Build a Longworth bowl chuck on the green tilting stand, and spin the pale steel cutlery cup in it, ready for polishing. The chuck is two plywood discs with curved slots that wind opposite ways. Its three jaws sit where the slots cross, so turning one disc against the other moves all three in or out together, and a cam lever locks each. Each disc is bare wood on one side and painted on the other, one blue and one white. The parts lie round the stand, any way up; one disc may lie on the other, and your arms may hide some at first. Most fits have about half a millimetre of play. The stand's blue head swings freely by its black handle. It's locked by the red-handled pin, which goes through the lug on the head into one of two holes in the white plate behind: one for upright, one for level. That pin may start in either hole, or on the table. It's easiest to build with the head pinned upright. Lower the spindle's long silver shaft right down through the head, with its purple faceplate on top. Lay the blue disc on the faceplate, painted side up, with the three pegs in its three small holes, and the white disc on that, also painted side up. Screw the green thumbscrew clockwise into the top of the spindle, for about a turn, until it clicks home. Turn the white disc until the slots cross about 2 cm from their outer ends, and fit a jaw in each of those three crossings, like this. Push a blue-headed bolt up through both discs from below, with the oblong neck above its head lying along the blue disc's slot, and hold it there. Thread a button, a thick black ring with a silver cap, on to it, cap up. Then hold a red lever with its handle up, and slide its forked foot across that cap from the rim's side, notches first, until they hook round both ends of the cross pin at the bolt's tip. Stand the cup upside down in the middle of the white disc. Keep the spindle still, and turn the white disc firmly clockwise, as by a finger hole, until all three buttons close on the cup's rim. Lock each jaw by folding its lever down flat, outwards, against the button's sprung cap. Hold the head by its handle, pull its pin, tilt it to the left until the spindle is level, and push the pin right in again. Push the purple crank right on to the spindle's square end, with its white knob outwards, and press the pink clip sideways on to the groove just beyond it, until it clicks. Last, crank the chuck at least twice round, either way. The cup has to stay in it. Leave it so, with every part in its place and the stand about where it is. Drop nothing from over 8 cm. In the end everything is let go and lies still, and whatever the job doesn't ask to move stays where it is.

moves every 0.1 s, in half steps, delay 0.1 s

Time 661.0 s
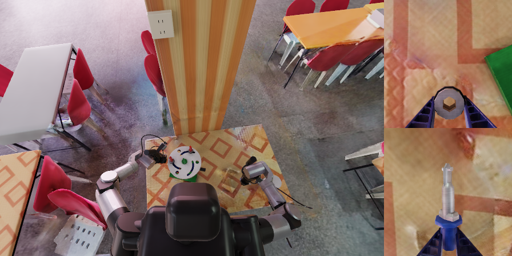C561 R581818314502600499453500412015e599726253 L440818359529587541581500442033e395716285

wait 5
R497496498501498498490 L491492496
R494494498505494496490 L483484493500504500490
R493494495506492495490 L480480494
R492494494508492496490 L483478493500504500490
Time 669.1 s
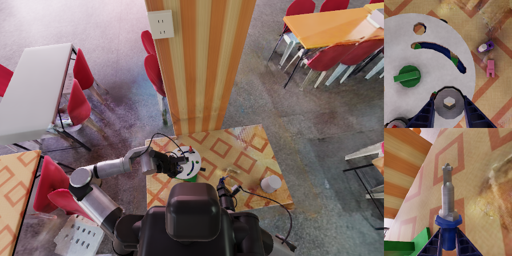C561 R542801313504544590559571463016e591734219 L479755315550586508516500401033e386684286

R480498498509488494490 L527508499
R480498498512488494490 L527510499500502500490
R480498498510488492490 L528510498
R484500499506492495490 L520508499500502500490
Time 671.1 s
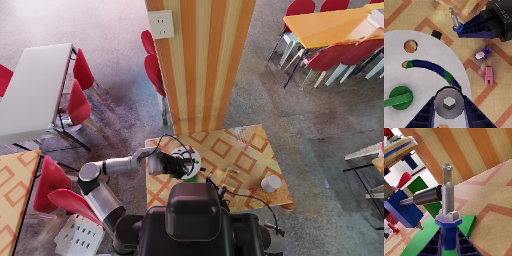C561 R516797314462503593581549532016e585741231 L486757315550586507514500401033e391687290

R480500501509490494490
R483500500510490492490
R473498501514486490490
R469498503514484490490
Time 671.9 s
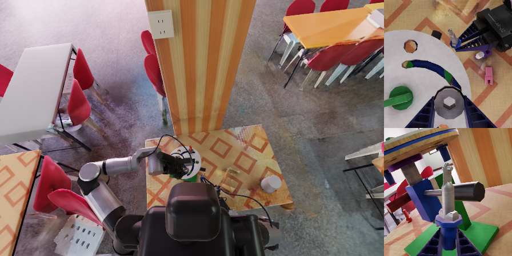C561 R507796315446493584578533553016e582744239 L486757315550586507514500401033e391687290

R480500501509490494490
R480500501509490494490
R471500500513486492490
R472500502514486490490
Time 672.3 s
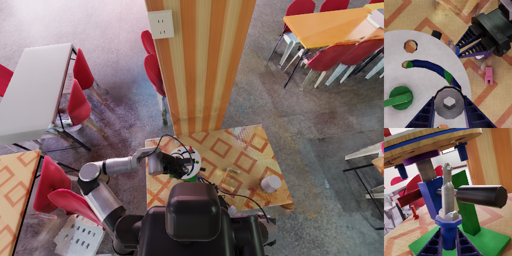C561 R502796315438489578574524563016e580745243 L486757315550586507514500401033e391687290

R478500500510490492490
R480500501509490494490
R477500501509488494490
R481502504509490494490
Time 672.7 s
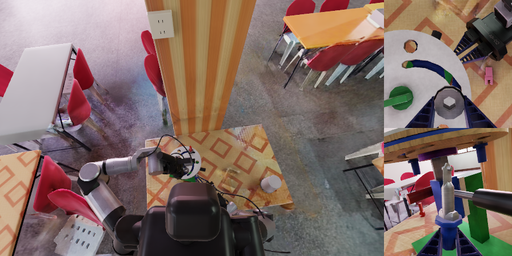C561 R497796316432487572570515570016e578746247 L486757315550586507514500401033e391687290

R483502500509492494490
R487500498507494497490
R488500499505494496490
R486500500505494496490
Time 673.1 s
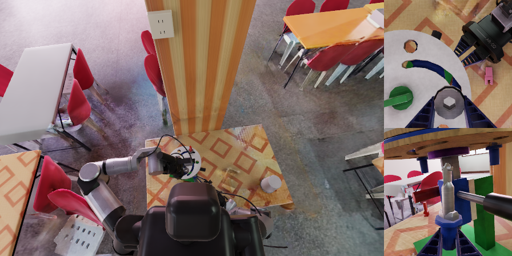C561 R495796316428485568567510574016e576746250 L486757315550586507514500401033e391687290

R486500500505494496490
R487500501505494496490
R490500500505494496490
R491500499
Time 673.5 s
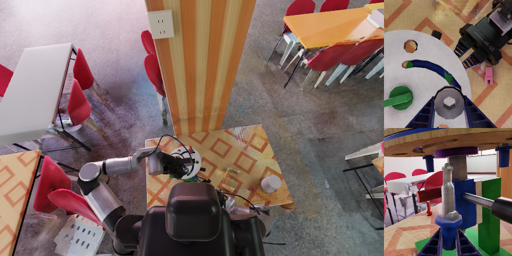C561 R492796317425485564564505576016e575746252 L486757315550586507514500401033e391687290

R492498497503498499490
R491496499503498499490
R493494500504496498490
R493494500
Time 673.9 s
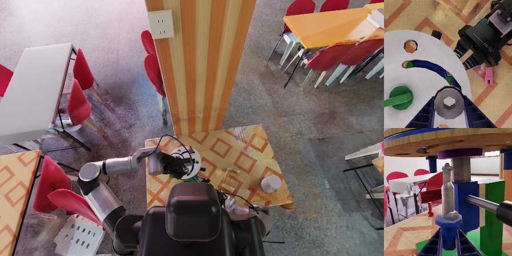C561 R491795317424484563563504577016e575746253 L486757315550586507514500401033e391687290

R494496498
R494496498501498498490
R496496499502496497490
R494494501
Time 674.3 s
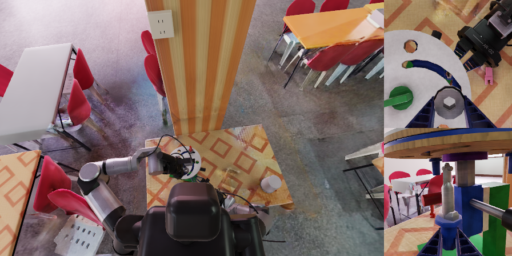C561 R490794317423484561562502578016e576746254 L486757315550586507514500401033e391687290

R493494500504498498490
R494494498
R496496499503496499490
R496496499e501496513
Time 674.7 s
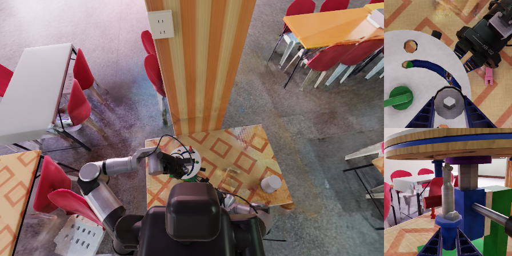C561 R489793317422484560561500579016e576745255 L486757315550586507514500401033e391687290

hold
hold
hold
hold
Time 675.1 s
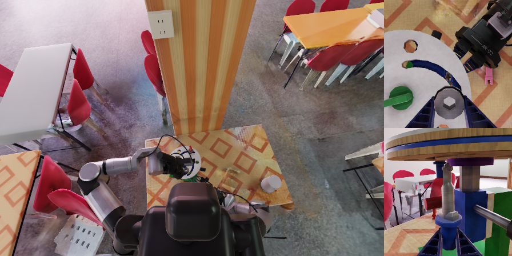C561 R489792317421483559560500580016e576745256 L486757315550586507514500401033e391687290

R500498500
R500494500502500501490
R500496500
R500496500
R500494500
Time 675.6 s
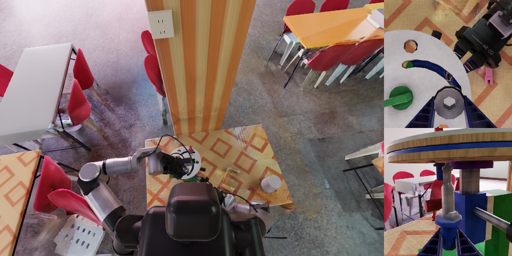C561 R489792317421483559560500580016e577744256 L486757315550586507514500401033e391687290

R500492500
R500494500
R500494500
R502496501
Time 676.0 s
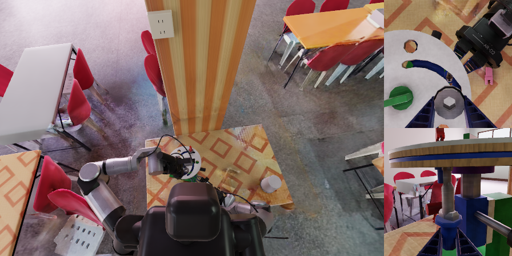C561 R489790317421483559560500580016e578744256 L486757315550586507514500401033e391687290

R502496501
R502494501
R500494500
R502494501
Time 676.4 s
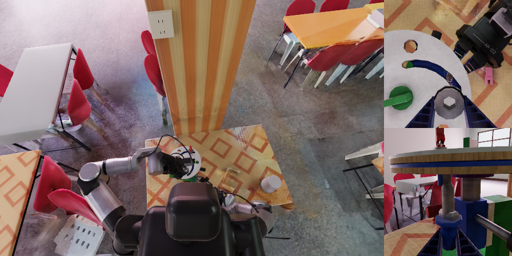C561 R489789317421483559560500580016e579743256 L486757315550586507514500401033e391687290

R502494501
R502496501
R500496500
R500494500
